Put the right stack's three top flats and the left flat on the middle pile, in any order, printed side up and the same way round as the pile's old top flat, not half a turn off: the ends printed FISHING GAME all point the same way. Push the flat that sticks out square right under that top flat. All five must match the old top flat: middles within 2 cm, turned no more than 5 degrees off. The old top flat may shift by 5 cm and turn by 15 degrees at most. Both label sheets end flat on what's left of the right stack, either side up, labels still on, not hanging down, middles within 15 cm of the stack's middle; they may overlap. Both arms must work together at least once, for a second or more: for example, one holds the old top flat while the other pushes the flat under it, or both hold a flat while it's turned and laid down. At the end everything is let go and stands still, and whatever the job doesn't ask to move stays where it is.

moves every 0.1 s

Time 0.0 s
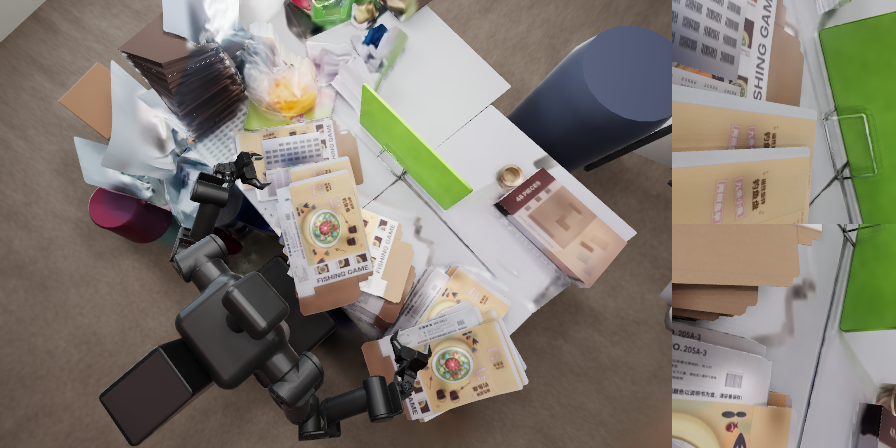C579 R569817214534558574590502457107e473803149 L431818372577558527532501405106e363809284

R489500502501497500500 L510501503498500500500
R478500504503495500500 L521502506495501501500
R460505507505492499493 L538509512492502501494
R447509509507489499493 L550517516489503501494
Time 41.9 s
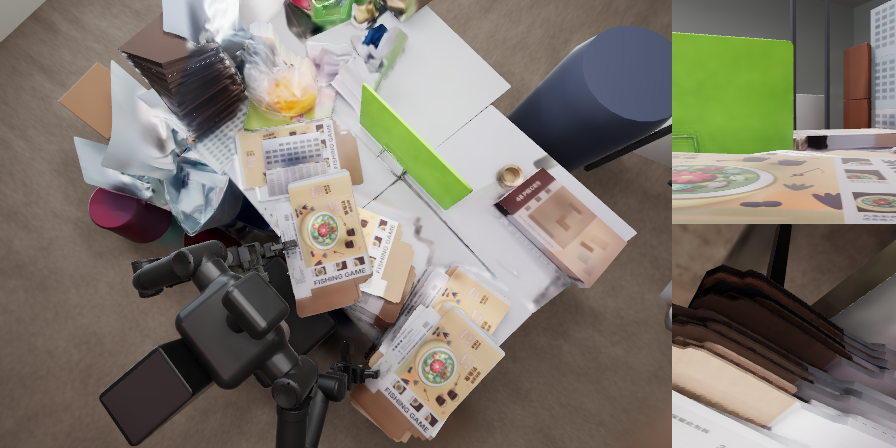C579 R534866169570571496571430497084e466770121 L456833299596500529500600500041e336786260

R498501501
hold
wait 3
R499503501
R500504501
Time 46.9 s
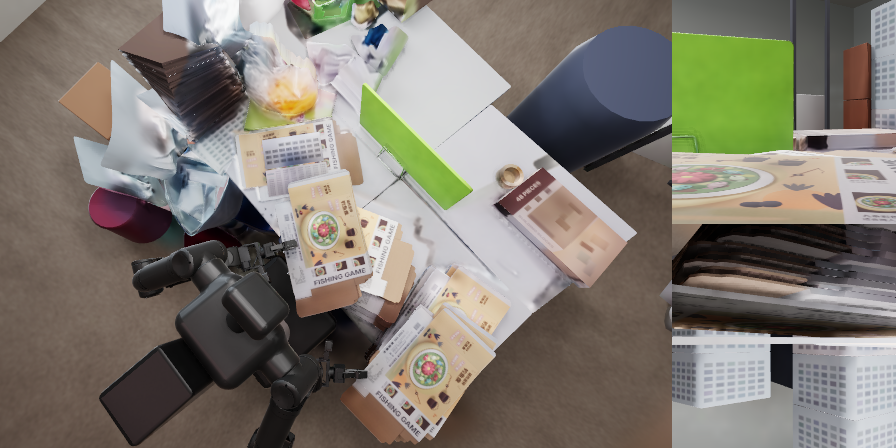C579 R527852168600502495502400499004e443783133 L456833299596500529500600500041e336786260

R502497500
R502497500
R502497500
R501498500
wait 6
R500490501
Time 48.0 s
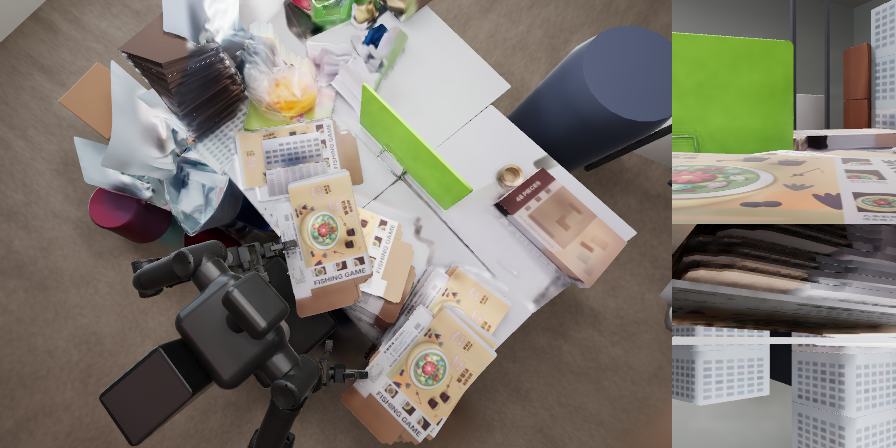C579 R528851168600501495501400500004e443782133 L456833299596500529500600500041e336786260

R500479500
R499467503
R499459507500499500496
R499466523500490500496
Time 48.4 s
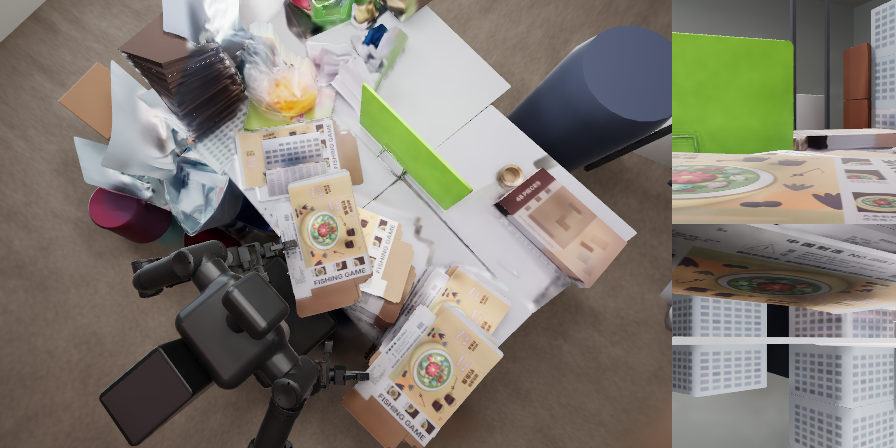C579 R528837172600500499500400500004e443775128 L456833299596500529500600500041e336786260

R500478536500482501496
R499490549500477501496
R498495557500474500496
R497499560501472501496
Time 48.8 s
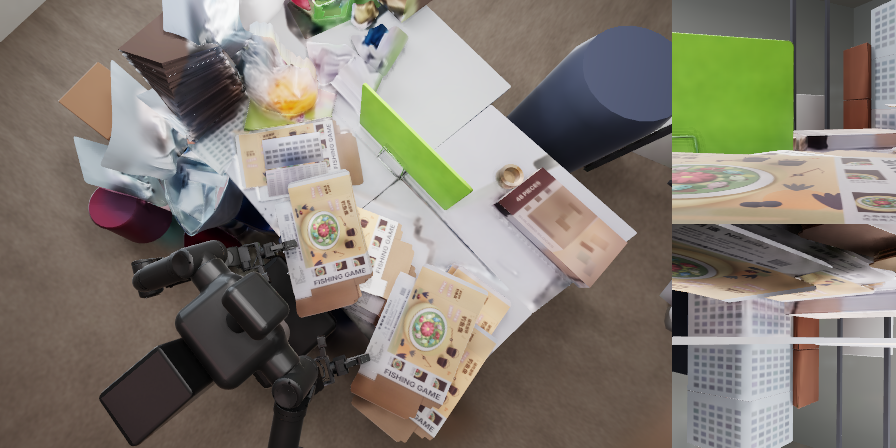C579 R528832192595500533500400500004e457771122 L456833299596500529500600500041e336786260

R496499561501472501496
R491499559500473500496e539504500
R487500558500474499496
R481502556500477500496
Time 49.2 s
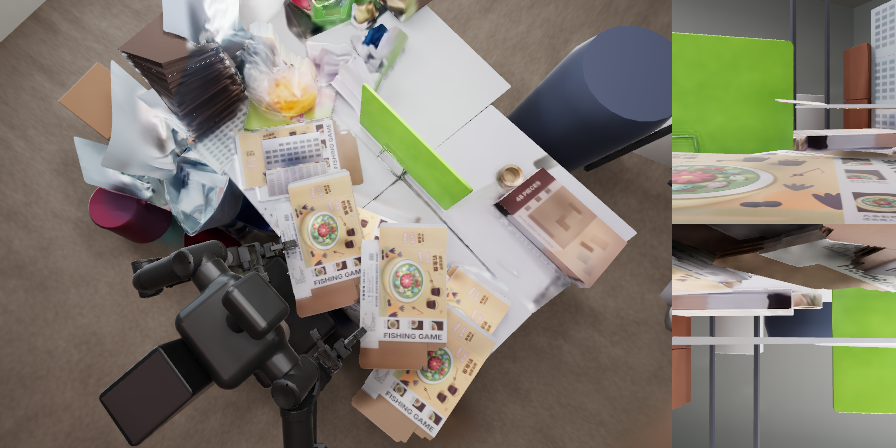C579 R523831217575500566500400500004e473772122 L456833299596500529500600500041e336786260

R478501555500478500496
R471502554500479500496
R467502553500480500496
R463503553500481501496
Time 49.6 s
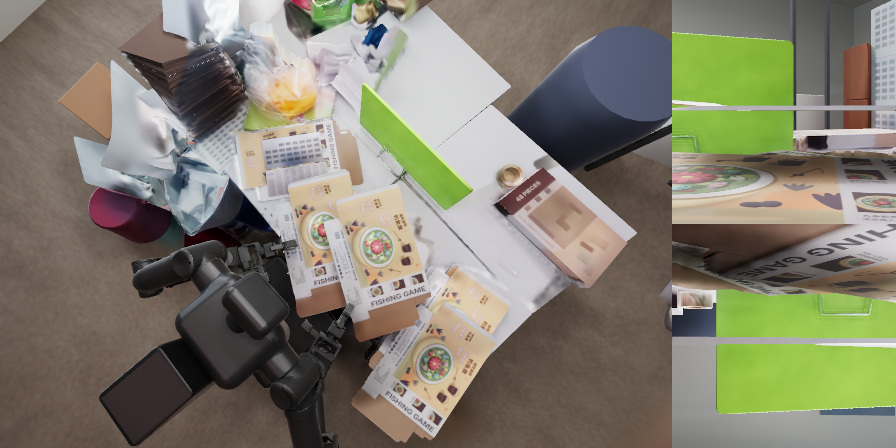C579 R510832240551500586500400501004e481779126 L456833299596500529500600500041e336786260

R463503553500481500496
R471502541501485500496
R481500529501490500496
R491501515500495500496
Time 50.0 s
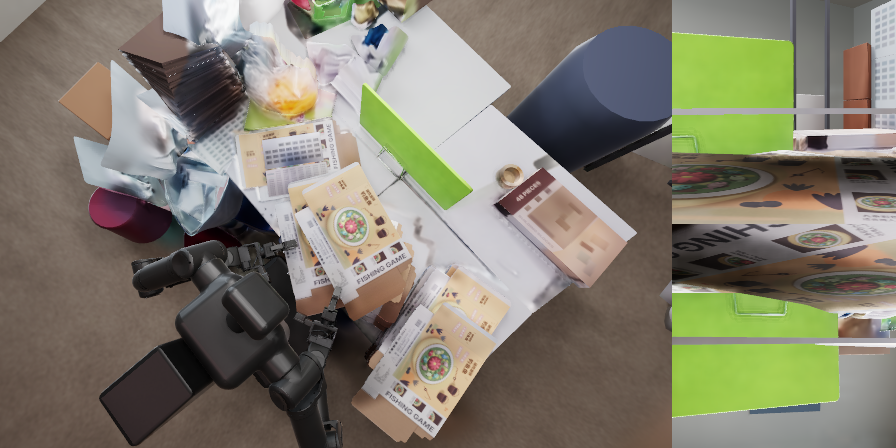C579 R499833255533500594499400500004e483785131 L456833299596500529500600500041e336786260

R497501505
R500502501
hold
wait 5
L507500502
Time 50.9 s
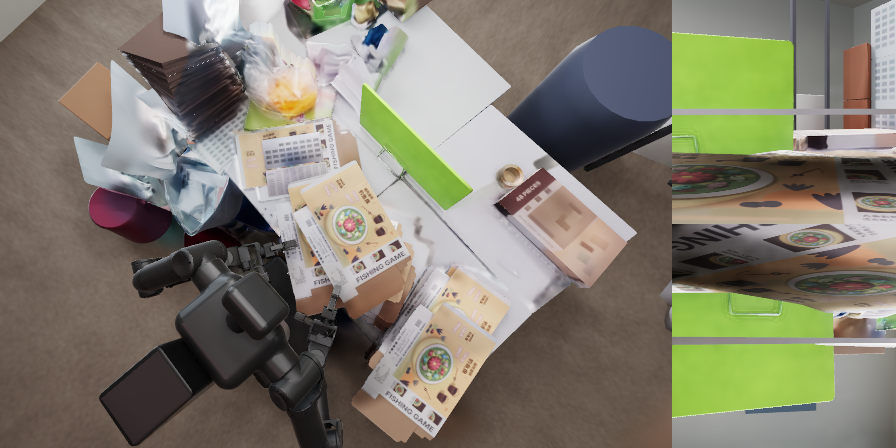C579 R499833255532500595499400500004e483786132 L457833299596500529500600500041e336787260

L513500505
L524500508500499500493
L531500509500499500493
L531498509500500499484
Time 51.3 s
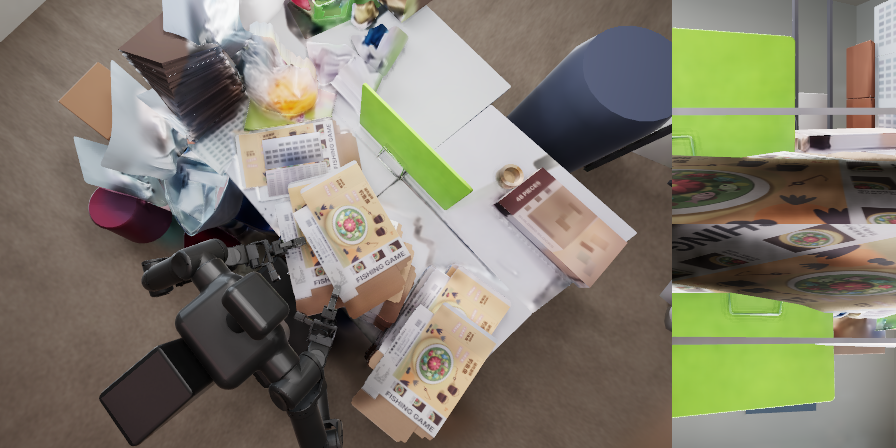C579 R499833255532500595499400500004e483786132 L466833303595501530499600500033e341793261

L528499508500500499487
L518500505500500500478
L510500502500500500483e504506511
L504501500500500500482e500502510
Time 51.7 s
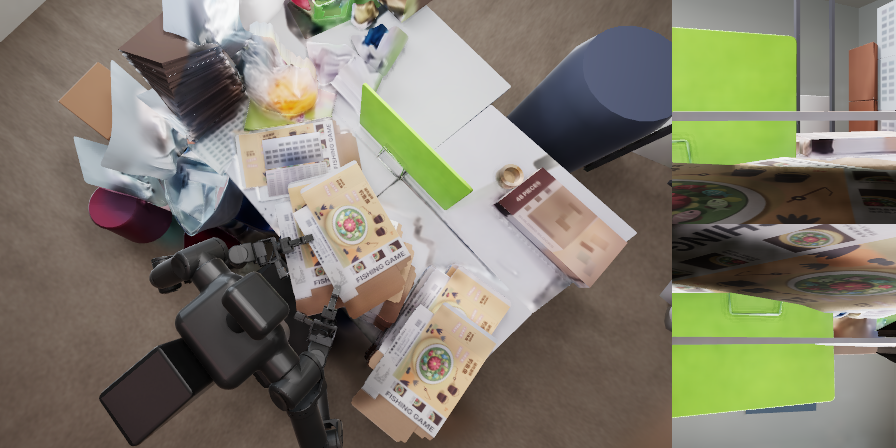C579 R499833255532500595500400500004e483786132 L473833305595500531500600500007e346798264

L502501498500501500490
L501500498
L501500498
L500500498
L500500498
L500500498
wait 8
R500500500500500500514
R500500500500500500505
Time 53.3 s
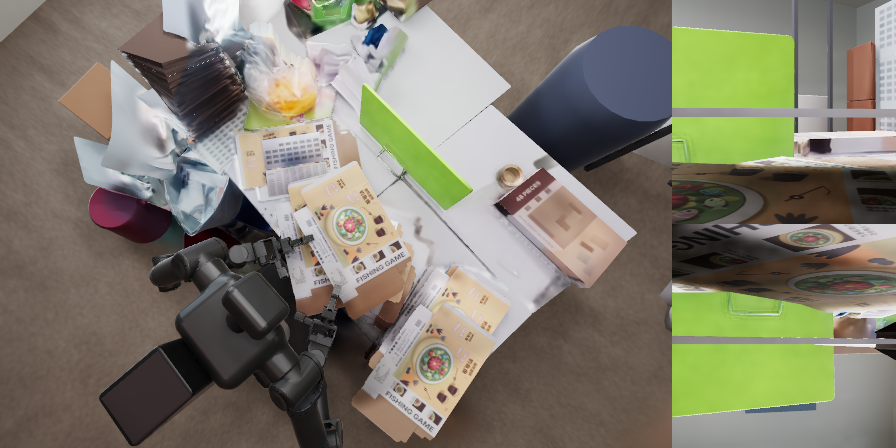C579 R499833255532500595499400500009e483786132 L473833304596500530500600500004e345798265

hold
L500500502
L500500502
hold
hold
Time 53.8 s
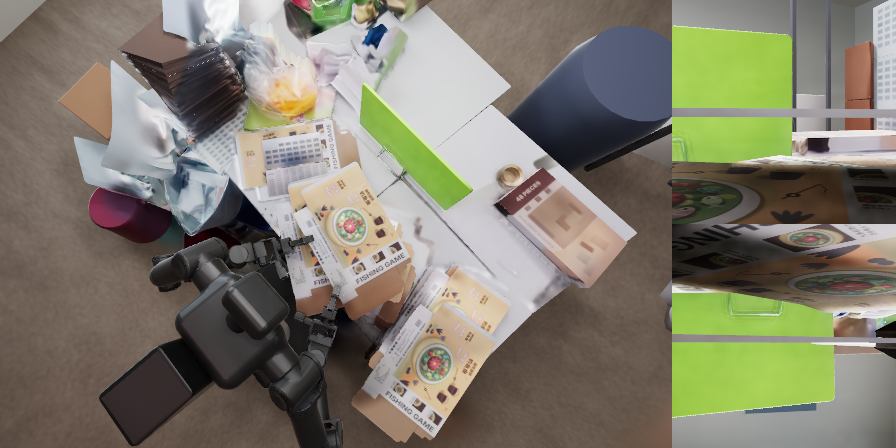C579 R499833255532500595499400500008e483786132 L473833304596500530500600500004e345798265

R499500498500500500517
R498500497500500500517
R493500487500500500516
R489500477500500500507
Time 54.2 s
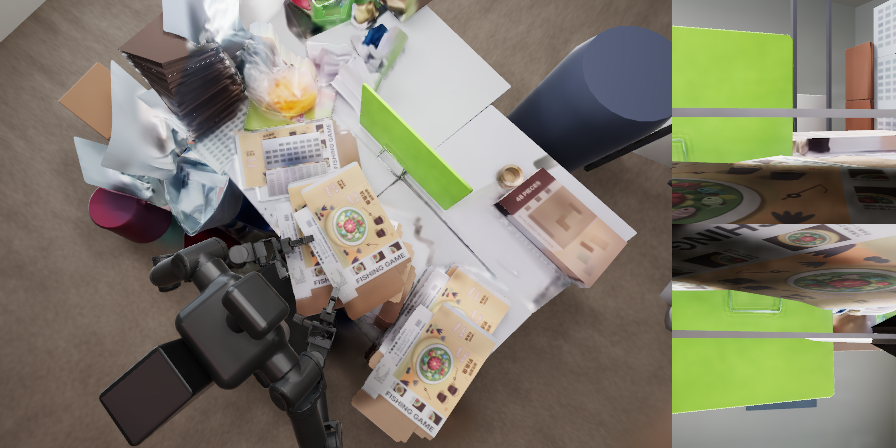C579 R497832252532499595499400499027e483783130 L473833304595500530500600500004e345798265

R485501471
R484499469
R487485477
R491472485
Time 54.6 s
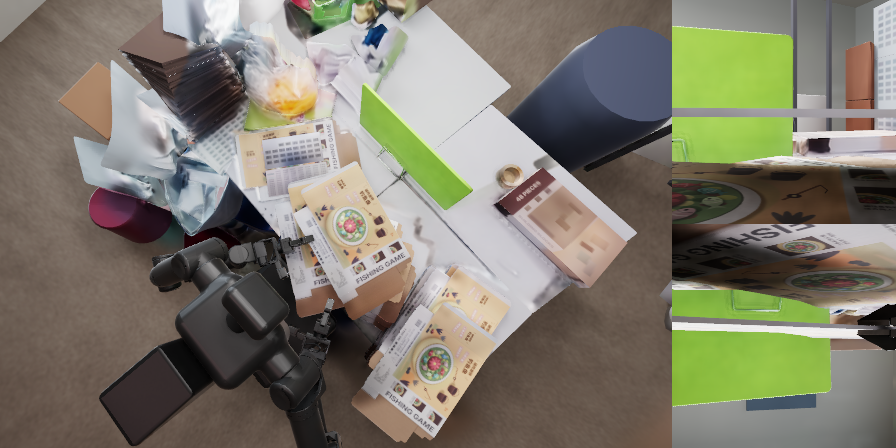C579 R492828242533499595499400499028e485775125 L473833304595500530500600500004e345797266

R500464488500502500500 L493501502500502500496
R506464488499505500500 L486502504500504500496e487491518
R519480474499513501500 L475504507500507501496e480483527
R529495459500519501500 L468505509500509501496
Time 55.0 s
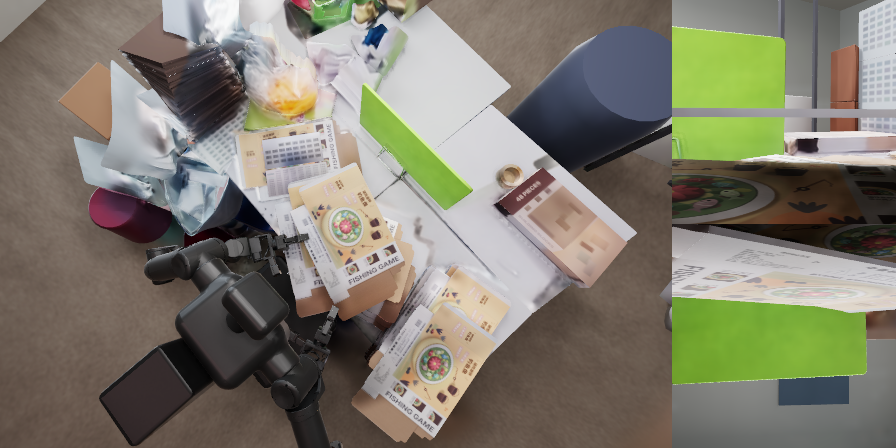C579 R498817233546499589499400499028e487765121 L466833307597500523501600499004e340793273

R534506451499522501500 L464506511501510501496
R536509449499524501500 L464507511501510501496
R533512447499525500500e469493492 L464507511500509501496
R530515445499525500500 L464506510500509501496
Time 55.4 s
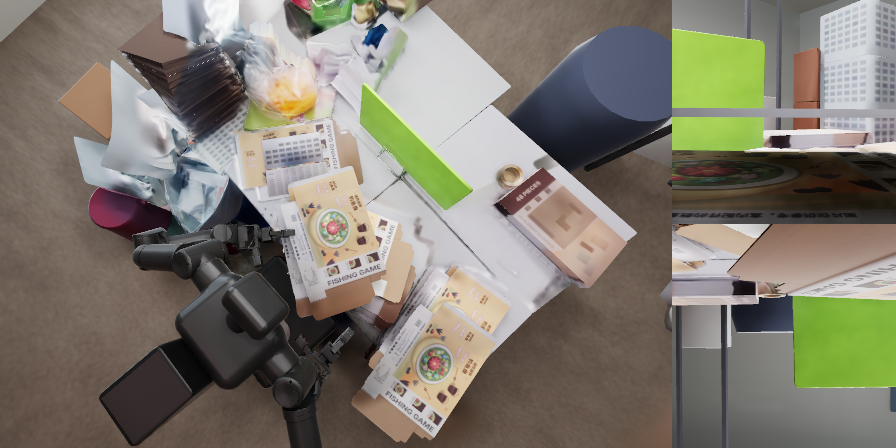C579 R512820212574500567500400499028e478761119 L452835311600499509501600499004e333784285

R526520443499525500500 L471505508500508501496
R522522443499525499500 L479505506500506501496
R517525442499525499500 L489503503
R514527442499525500500 L496501501
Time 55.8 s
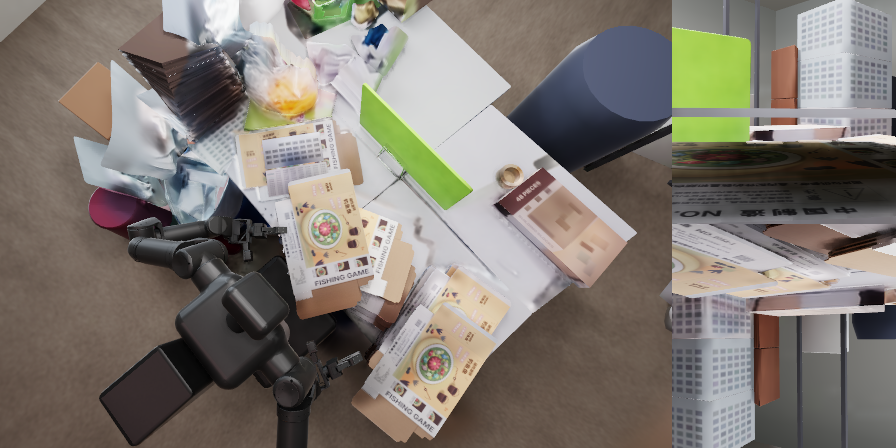C579 R521830188593500536501400499028e462764119 L445837313600500502500600500004e331779291

R512529443499525500505
R511529443499525499505
R507530452499521499500
R504530462499518499500
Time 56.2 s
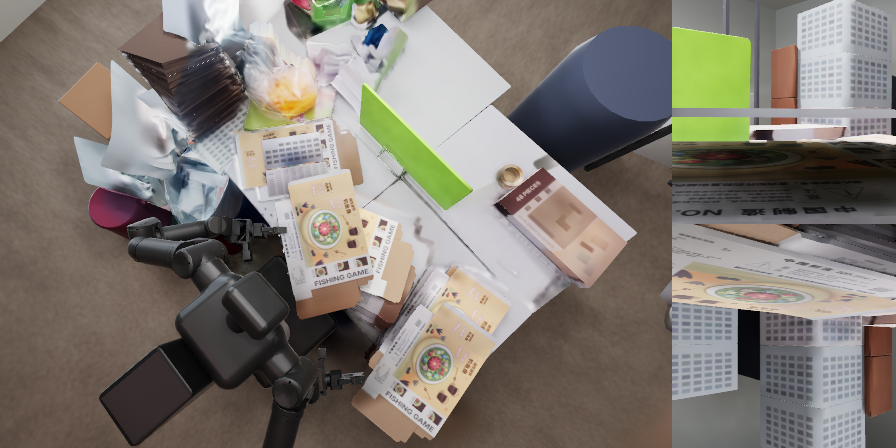C579 R524843166600500503500400500033e449771124 L445837313600500502500600500004e331779291

R501523477500512500500e480520517
R500516489500506500500e485515513
R499509494499503500500
R500503498
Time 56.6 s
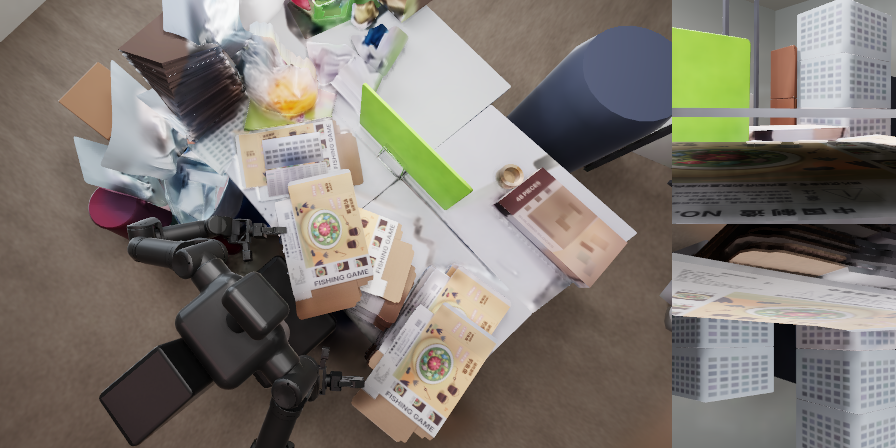C579 R524848162600500495500400500033e444776129 L445837313600500502500600499004e331779291

hold
hold
hold
L500501500500500502496
L500502501500499504496
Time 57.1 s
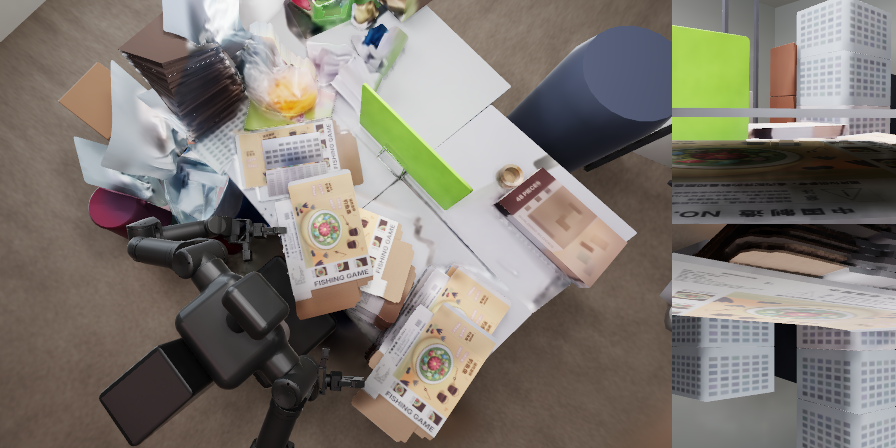C579 R524848162600500495500400500033e444777129 L445837313600502502498600499004e331779291

L501506502501499507507
L501508502501499508500
L501507501500499509514
L501506501500500510508
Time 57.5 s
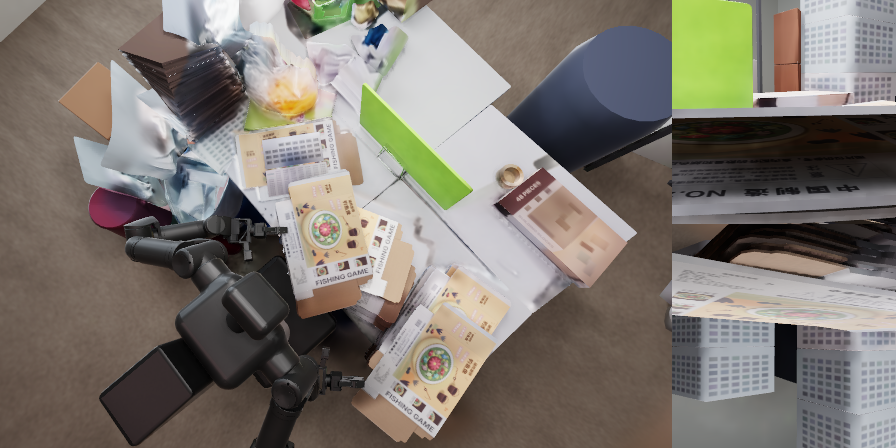C579 R524848162600500495500400500033e444777129 L445840313599514503486599500010e330776291

L501504501500500515519
L502503501500500520514
L502502499500500520518
L501504500500500520511
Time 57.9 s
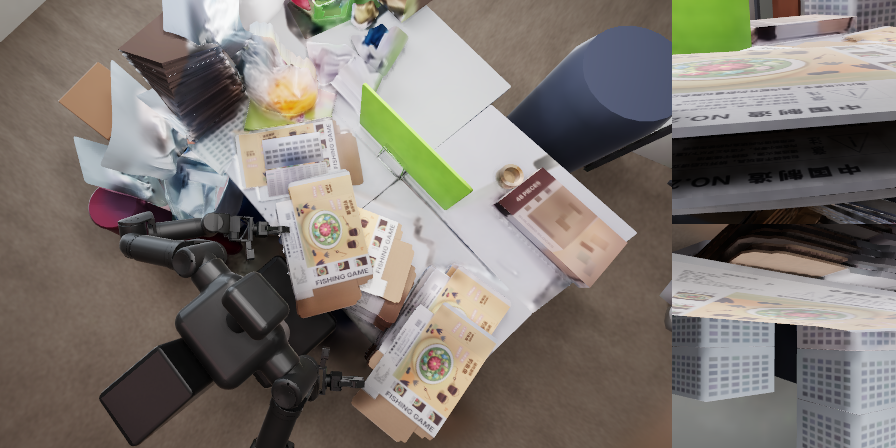C579 R524848162600500495500400500033e444777129 L446842314591541503459591499031e328771293

L492504499499500514506
L483501500500500507500
L474504499500500505500
L472503499
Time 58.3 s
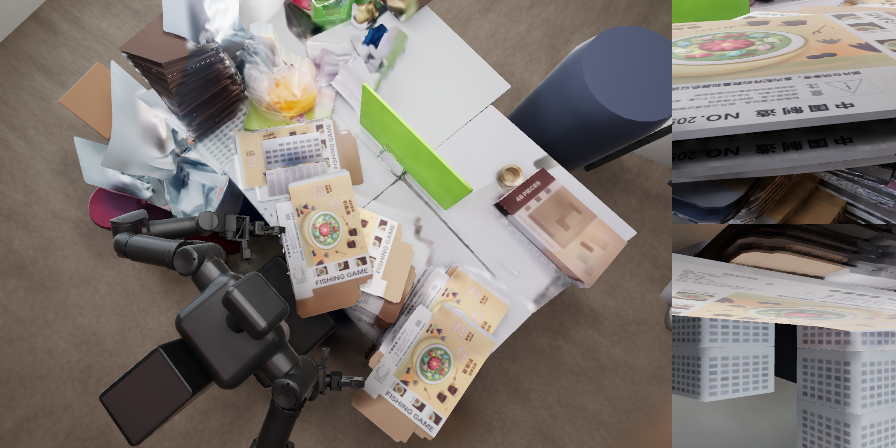C579 R524848162600500495500400500033e444777129 L440841313587549503451587498035e326765293

L477503500
L481504500
L489504501
L494504501
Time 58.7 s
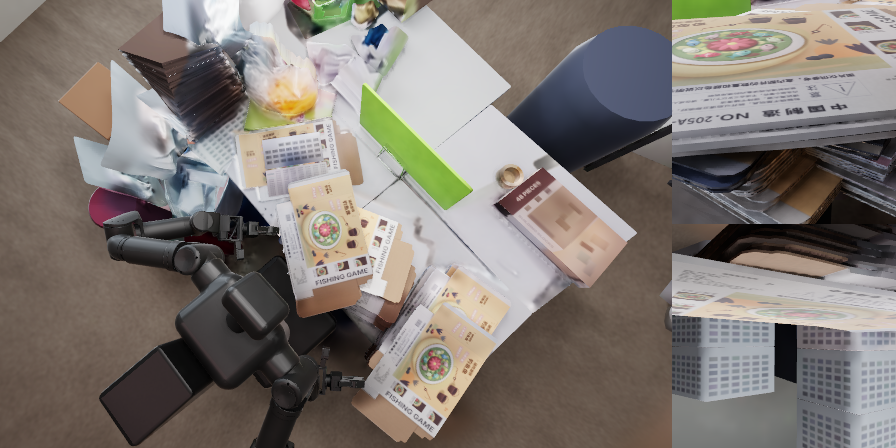C579 R524848162600500495500400500033e444777129 L434841313587549503451587498035e324761291

L497504501
L497504501
L497503501
L498503500
L498503500
L499502500
hold
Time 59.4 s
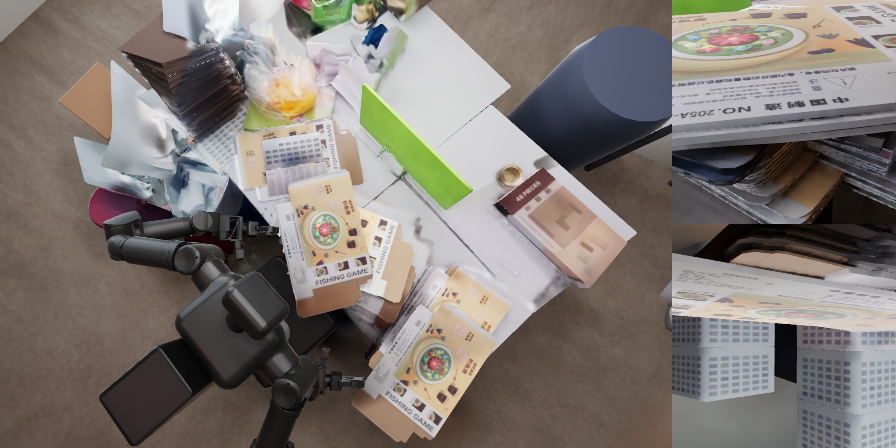C579 R524848162600500495500400500033e444777129 L434842313587550503450587498035e324761291

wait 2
R500508500
R500515500
R500524501
R501531501
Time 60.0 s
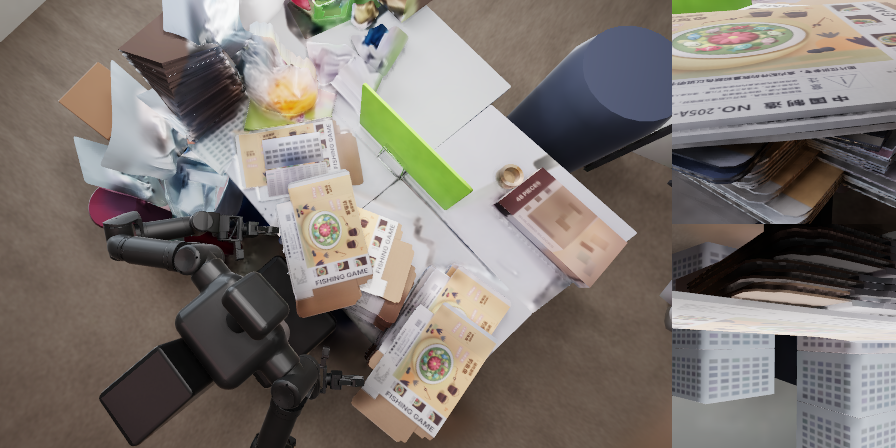C579 R524856162600500495500400501033e445781132 L434842313586550503450587498035e324761291

R509524501501500499500
R516513500e505514509
R524504500500500499490e507509504
R528501498500500500490
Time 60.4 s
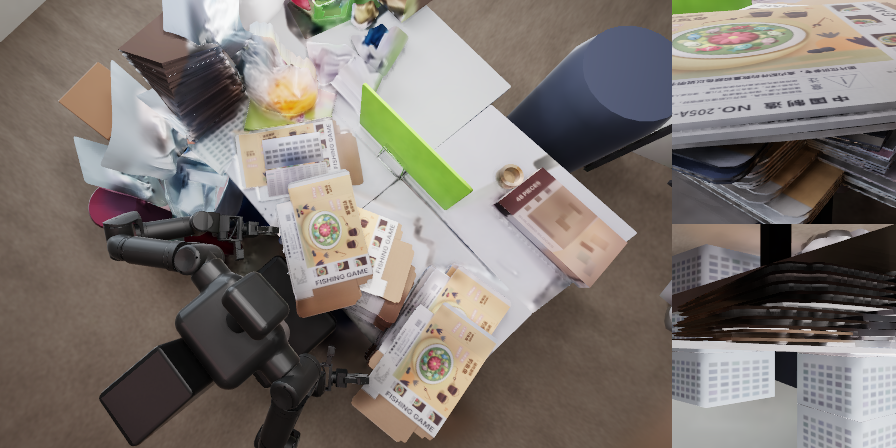C579 R531861161600500494500400500028e447787135 L434842313586550503450587498035e324761291

R523499499500500500479
R514498500500500499484
R505499500500500500481
R502500500500500500488
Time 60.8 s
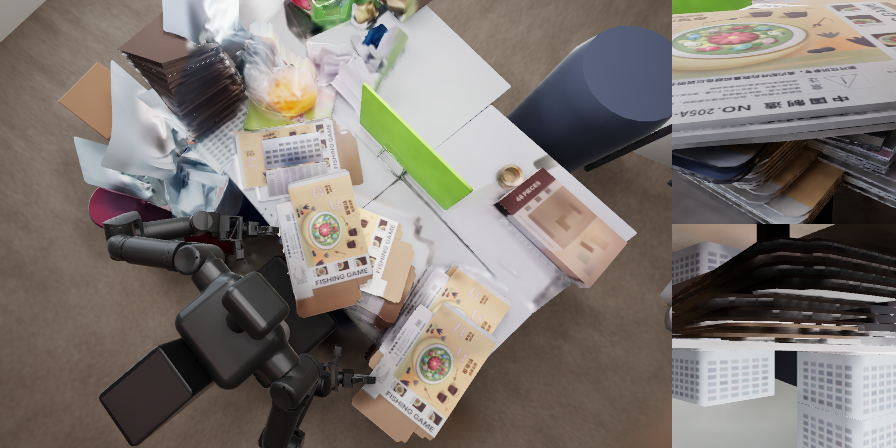C579 R536861161600499494499400500006e450787134 L434842313586550503450587498035e324761291

R500493500500500500494
R500486499500500500494
R500483499500500501495
R499482499
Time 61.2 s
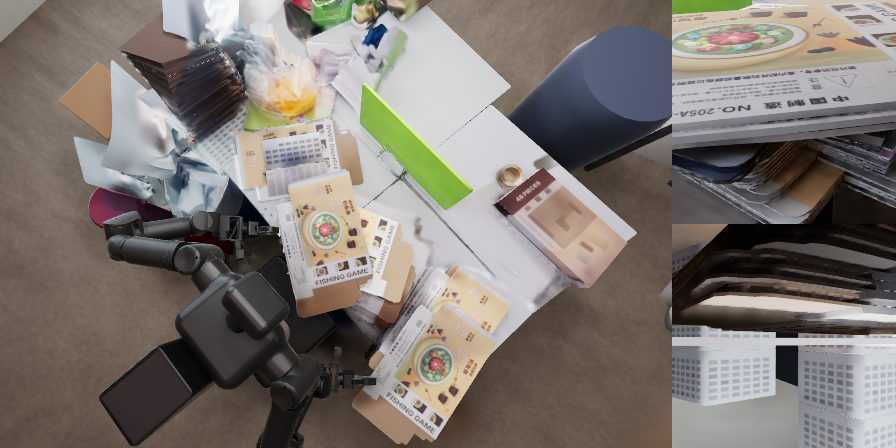C579 R536856161600500494500400500005e449785132 L434842313586550503450587498035e324761291

R499488500
R500495501
R501497501
R501497501
R501497501
R501497501
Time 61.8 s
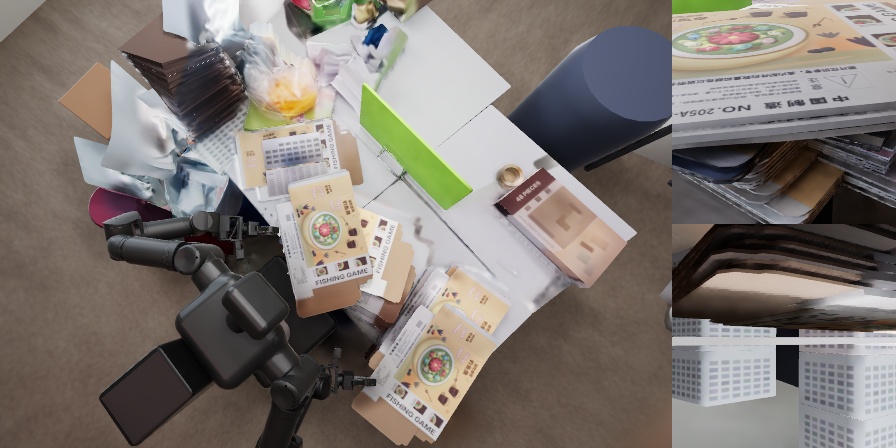C579 R536854161600501494501400500005e449783131 L434842313586550503450587498035e324761290

R501498501
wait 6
R500491500 L499494500501499497500
R500481500 L499488501501497493500
R499468501 L500482499501494489500
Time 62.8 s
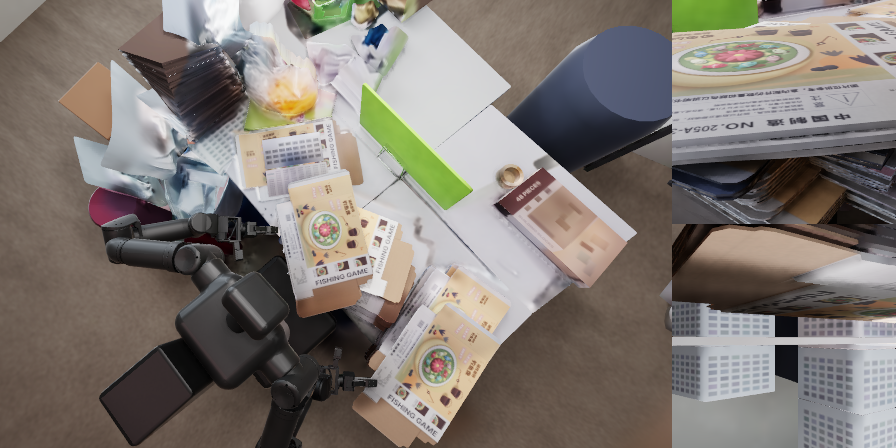C579 R536848161600500494500400500005e448779129 L434839313590543507457590498035e323762287

R499458501 L502479497502493486500
R498461513500495500496 L512484490502493485500
R497468524500490500496 L521490485502493486500
R496482541500484501496 L530493481501493485500
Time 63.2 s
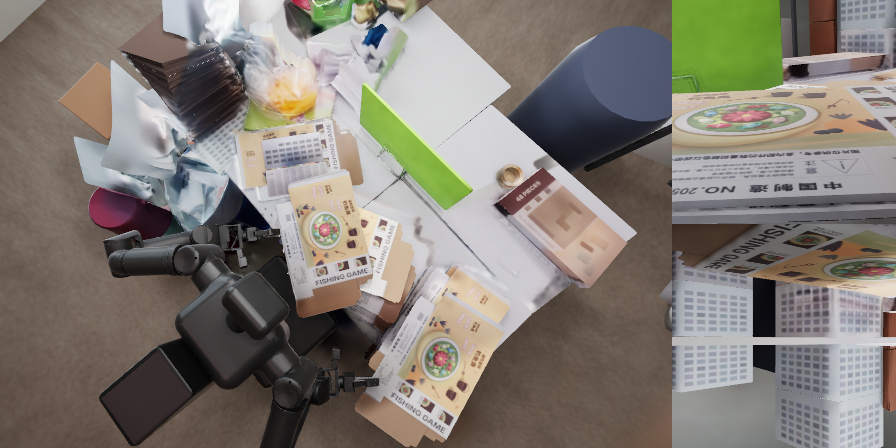C579 R536833169600499505499400500005e450770123 L440833309596524517476597499035e324768276

R495492553500478501496 L533496479501493485500
R494498560500476501496 L534499479501493486506
R493499562500476501496e532503497 L534499480501493487506
R490499562501476501496e531505499 L526499485501495490505
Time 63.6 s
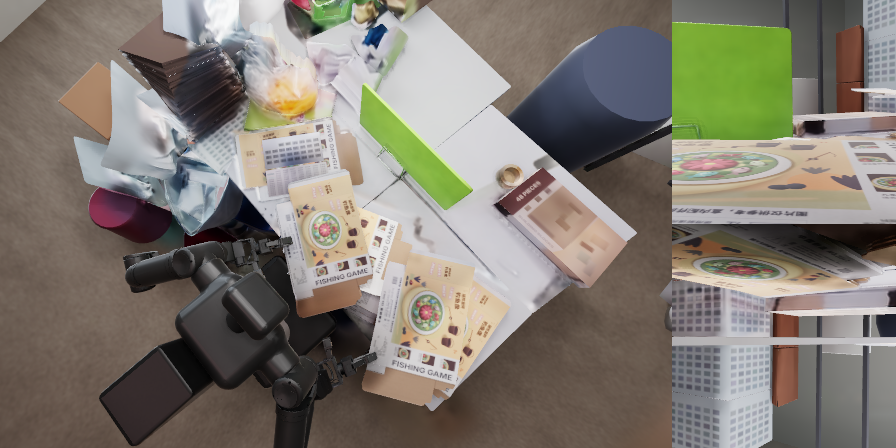C579 R534831194592499538499400500005e463769121 L453832301596505527495600500040e332781264

R488499560501476501496 L518499489500497492500
R483500559500478500496 L508500495500498496500
R480500557500480500496 L502501498
R475503554500482501496
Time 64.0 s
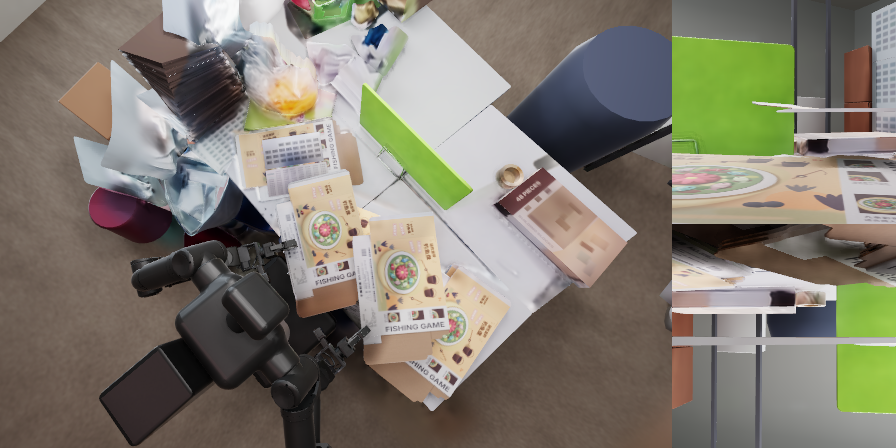C579 R526830218576499565499400500005e475773123 L456832299596500529500600500041e335785261

R471502553500483500496
R467503552500484501496
R464503551501484501496
R463503550501484500496
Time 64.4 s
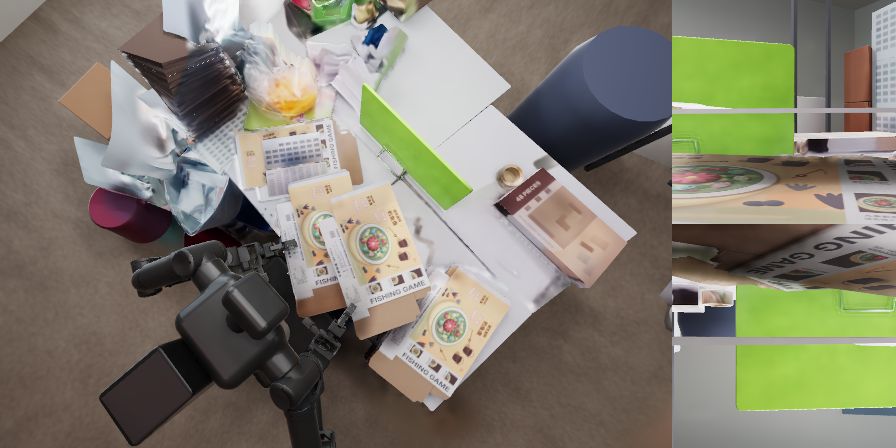C579 R512831240557499582499400500005e478781127 L456832299596500529500600500041e335785261

R463503549500485500496
R472502537500489501496
R480501527501492501496
R490502514500496500496
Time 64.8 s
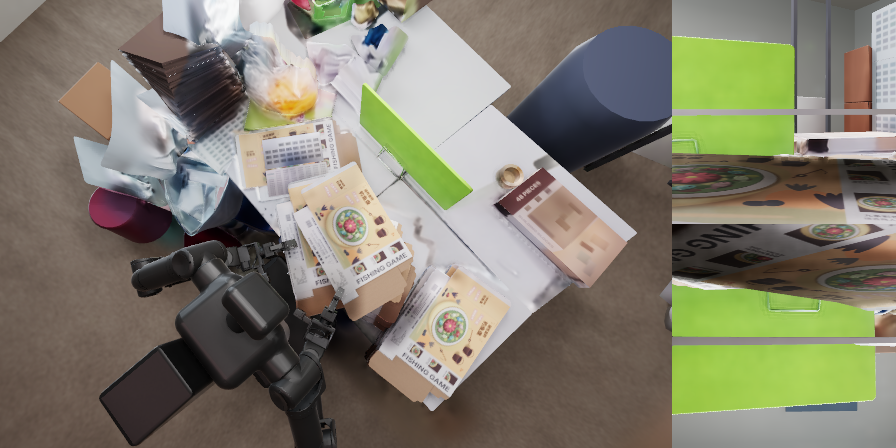C579 R501831254544499590499400500005e479787132 L456832299596500530500600500041e335785261

R497502504
hold
hold
hold
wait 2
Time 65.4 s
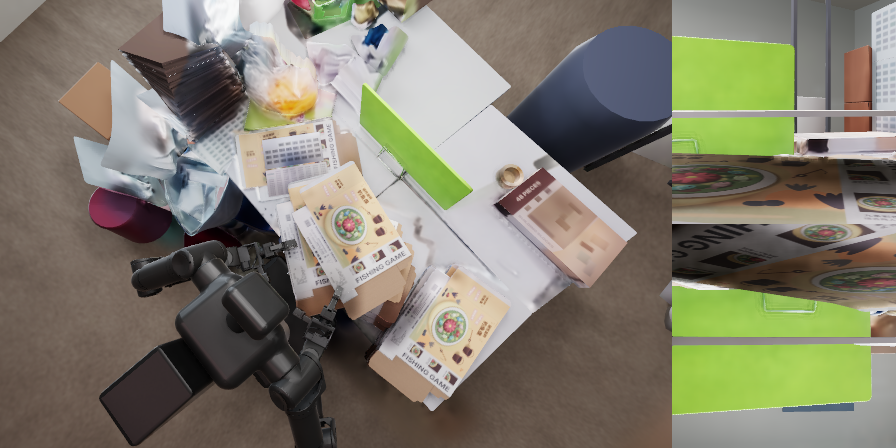C579 R501832254544499590499400500005e479788132 L456832299596500529500600500041e335786261

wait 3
L507500502
L514500504
L524499507500500500492
L531499509500500500492
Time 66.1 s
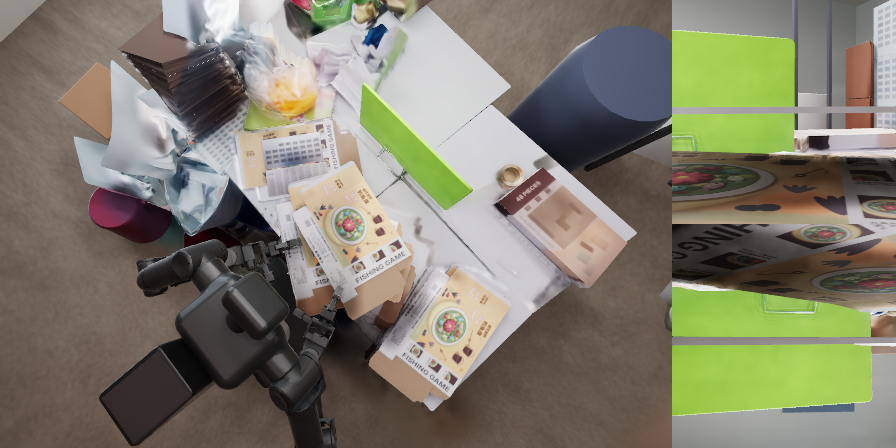C579 R501832254544500590499400500005e478788132 L463832301595501530499600500037e339790261

L531498509500500499483
L528498508500500499487
L518498505500501500478
L510498503501501500484e504506510
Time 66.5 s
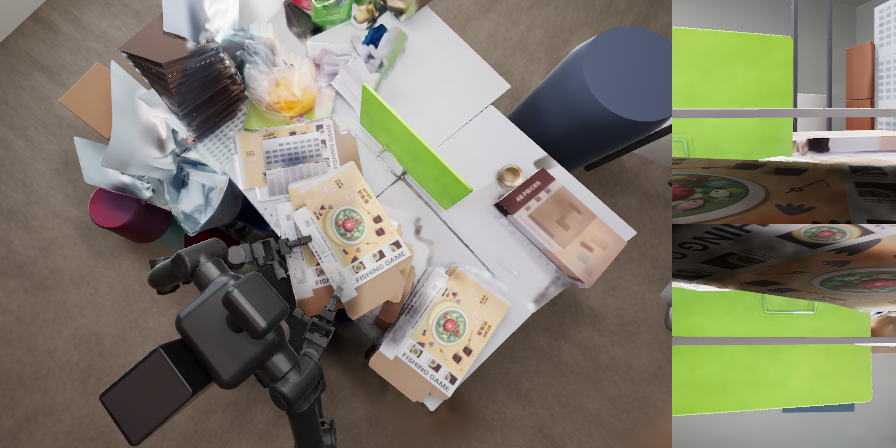C579 R501832254544500590499400500005e478788132 L472832304595500530500600500014e344797263

L504499501500500500482
L502500500500500500490
hold
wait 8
R500499501500500500514
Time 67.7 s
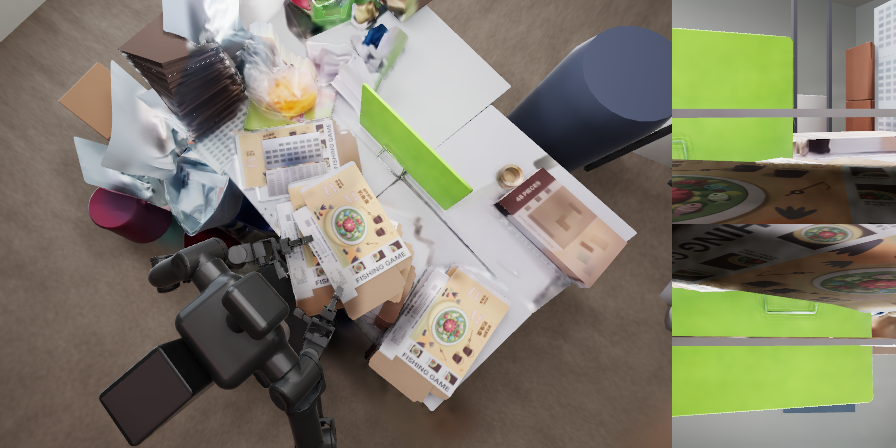C579 R501832254544500590499400500005e478788132 L472832304595500530500600500004e345797264

R500499501500500500505
R500500500
hold
hold
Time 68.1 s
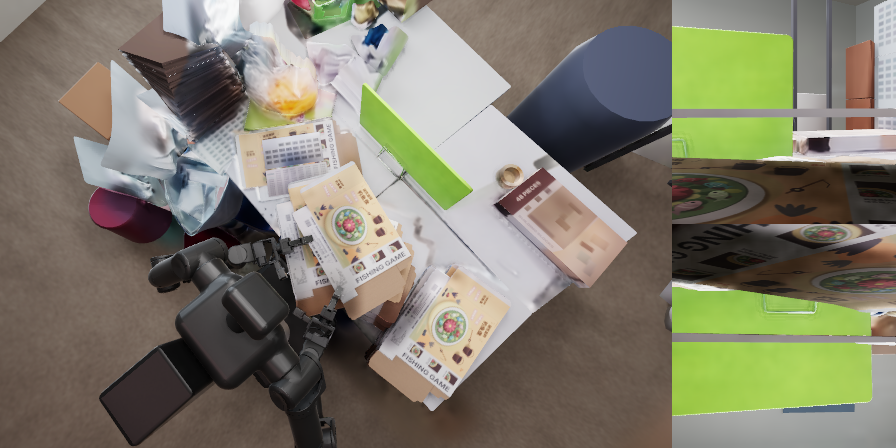C579 R501832254544500590499400500009e478788132 L472832304595501530499600500004e345797264

hold
hold
R499500498500500500517
R497500496500500500517
R490501486500500500515
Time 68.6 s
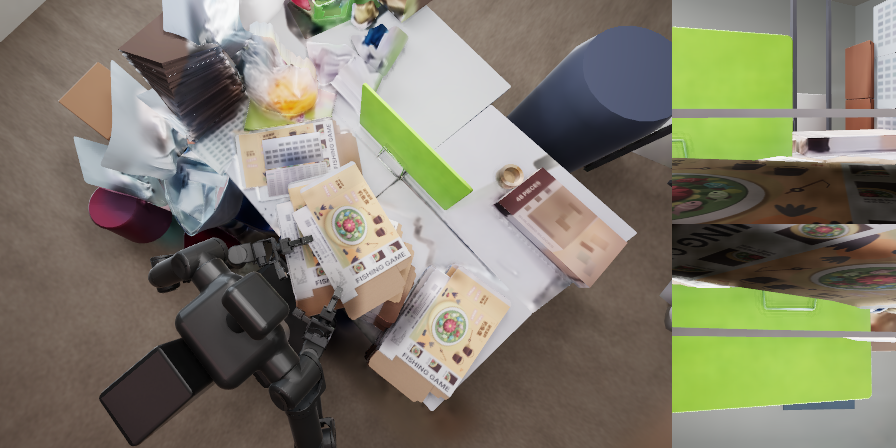C579 R500831253544498590499400499024e478787131 L472832304595501530499600500004e345797264

R484502476499500500507
R480502472
R479499471
R485483479
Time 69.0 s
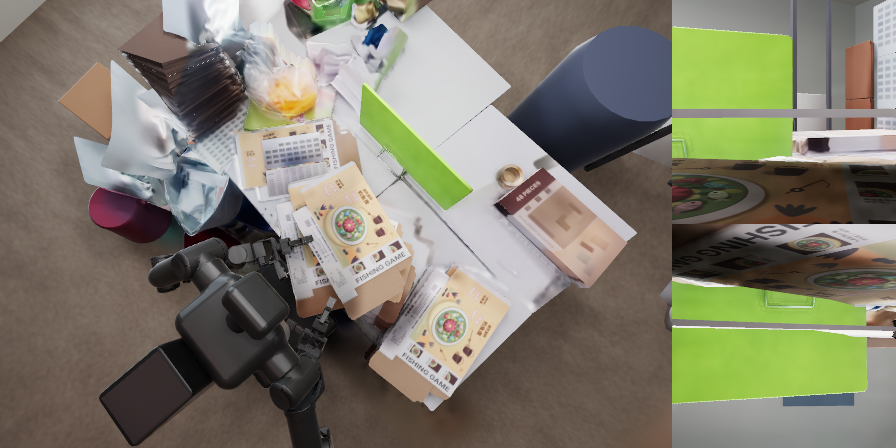C579 R493829243544498590498400499029e478779126 L472832304595501530499600500004e344797265

R491468488
R502464489499497501500 L493500502500502499496e493496512
R510469486497495502500 L487501504500504499496e488491518
R522483477494490501500 L476505509500507501496
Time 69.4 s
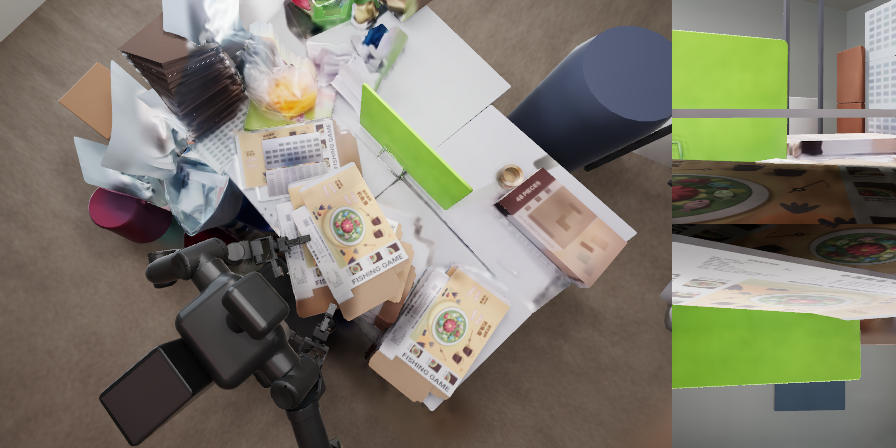C579 R496816237540502592500400502029e493764126 L469832305597499525501600499004e341794270

R530496469493486502500 L468505512500509501496
R533502468492484501500 L465506514501509501497
R530504468491481502500e596428599 L465506513501509501496
R537505463490480500496e556427583 L465507513501509501496
